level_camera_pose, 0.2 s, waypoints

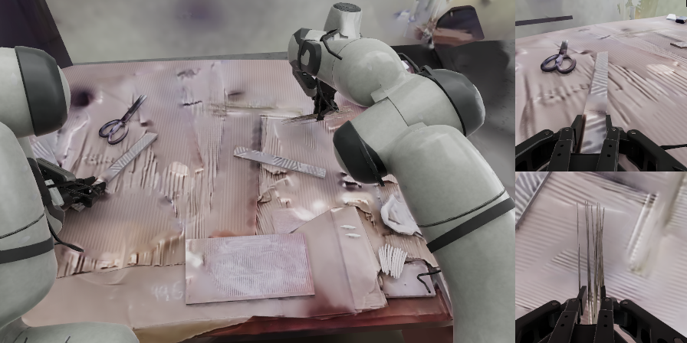R 193 751 898, -8 100 5, -32 -8 94, 23. L -446 789 647, 39 50 77, 88 4 -48, 36. Camera 838, 0 75 66, 100 0 0
R548688475492600505468492594023 L388697412539550577588504452036

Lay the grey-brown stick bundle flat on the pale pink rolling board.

R548688475492600506468492594000 L388697412539550577588505452006
